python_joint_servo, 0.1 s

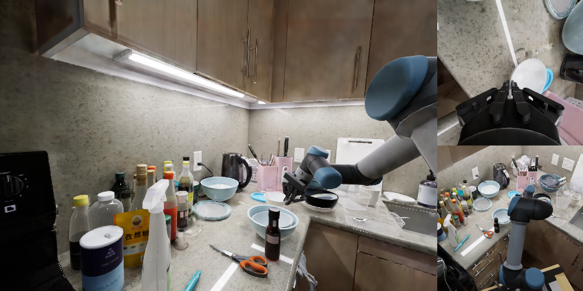R joints -211 -52 90 -148 -73 -128, 743 -214 58, 43 8 -90, 89 16 43, 6. Camera 161 476 405, 88 -46 -10, -46 -89 3
arm.servo_j([-3.690, -0.905, 1.567, -2.580, -1.280, -2.242])
arm.gripper.move(0.006)

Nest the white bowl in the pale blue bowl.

arm.servo_j([-3.690, -0.933, 1.555, -2.541, -1.280, -2.242])
arm.gripper.move(0.000)
